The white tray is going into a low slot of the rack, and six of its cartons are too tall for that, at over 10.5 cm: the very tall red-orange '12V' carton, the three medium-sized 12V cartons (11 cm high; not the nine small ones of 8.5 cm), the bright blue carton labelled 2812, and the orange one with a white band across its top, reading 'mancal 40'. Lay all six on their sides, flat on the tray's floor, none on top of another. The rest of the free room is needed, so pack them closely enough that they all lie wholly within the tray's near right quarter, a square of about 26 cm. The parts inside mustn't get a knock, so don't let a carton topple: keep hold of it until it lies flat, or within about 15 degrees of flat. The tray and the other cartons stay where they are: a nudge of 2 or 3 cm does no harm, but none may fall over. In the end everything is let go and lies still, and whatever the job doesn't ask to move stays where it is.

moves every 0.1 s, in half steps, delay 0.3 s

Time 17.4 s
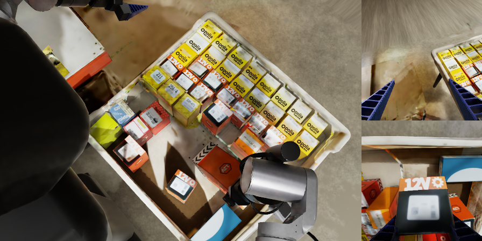C575 R540746273495600507429501429067e529659206 L475717395574556537544501410103e382678320

R520556461504502510490
R518560464503502508490
R513562466503502508490
R509558473503502508490
R508556477504502507490
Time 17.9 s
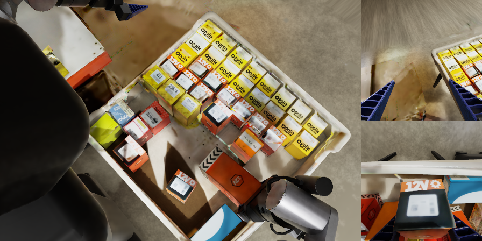C575 R548757266488598514429501430067e528660204 L475717395574556537544501410103e382678320

R504540484503502506490
R500526486
R500514492499500501514
R498508493499500501513
R497506494499500501511
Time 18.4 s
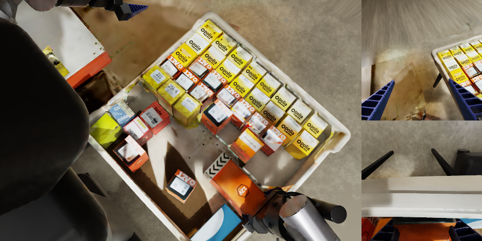C575 R550767262484597518428501430068e526663209 L475717395574556537544501410103e382678320

R494508492
R493506490
R493506490
R494506492
R497504494
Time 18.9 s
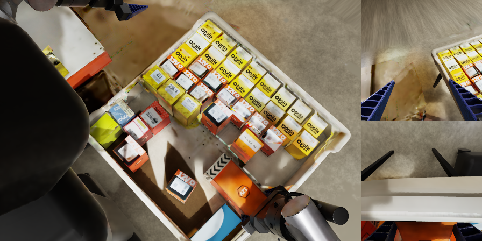C575 R551768262483597518428501431079e526663210 L475717395574556537544501410103e382678320

R498502496
hold
hold
hold
R500492500
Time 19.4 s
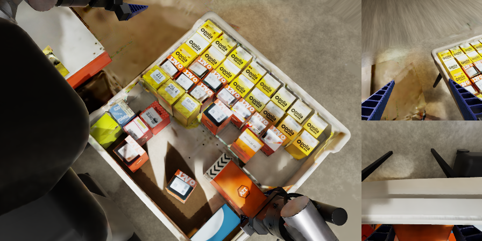C575 R550768261483597517428500430079e526663209 L475717395574556537544501410103e382678320

R500484500
R500452500501500499506
R500424500501500499506
R483406509496496493507
R465402516490494488500
R424416530481488476500
R398434535471484467500
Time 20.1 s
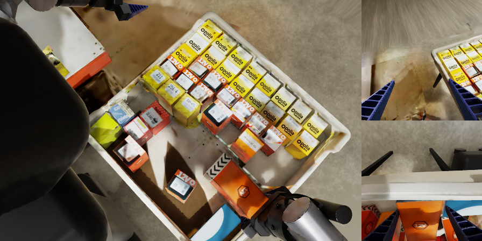C575 R549755261485598515427499432086e528660204 L475717395574556537544501410103e382678320

R370454547468480464500
R367468550467480460500
R362490548467480460494
R367504547468482458494
R386516535469486463495
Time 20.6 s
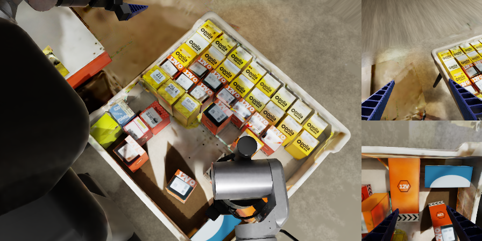C575 R525741268514598487434500425088e527659214 L475717395574556537544501410103e382678320

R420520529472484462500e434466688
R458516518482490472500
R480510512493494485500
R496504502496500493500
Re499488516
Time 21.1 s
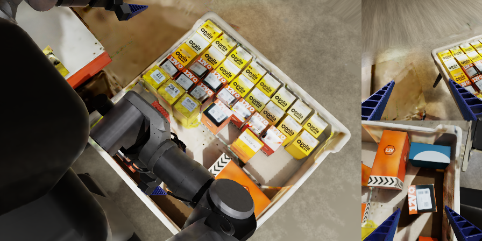C575 R497744277545584469443500418082e515663252 L475717395574556537544501410103e382678320

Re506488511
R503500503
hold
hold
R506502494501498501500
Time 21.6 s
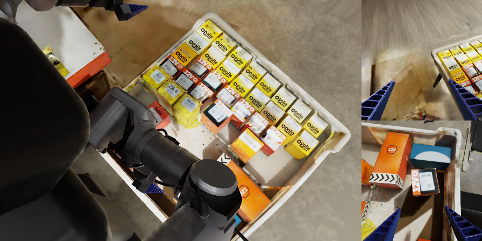C575 R497744277547582467443500418082e511662257 L475717395574556537544501410103e382678320

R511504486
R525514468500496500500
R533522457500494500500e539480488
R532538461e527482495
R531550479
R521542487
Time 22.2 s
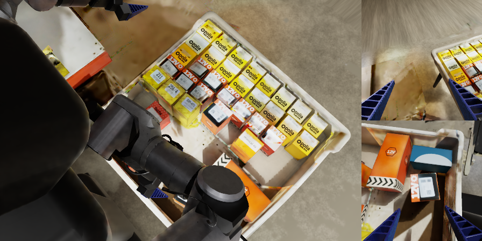C575 R501747271547582468444500417082e514661255 L475717395574556537544501410103e382678320

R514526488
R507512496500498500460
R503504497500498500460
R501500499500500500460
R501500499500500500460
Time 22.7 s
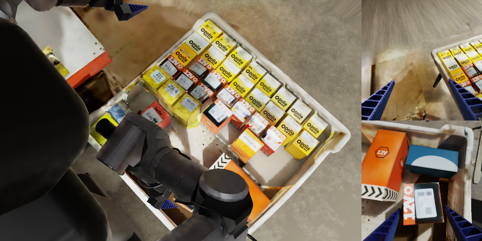C575 R505756269548582469446500416068e516661253 L475717395574556537544501410103e382678320

R501500499500500500460
R501500499500500500460
R501492499500500500460
R501486499
R504460498504488507490
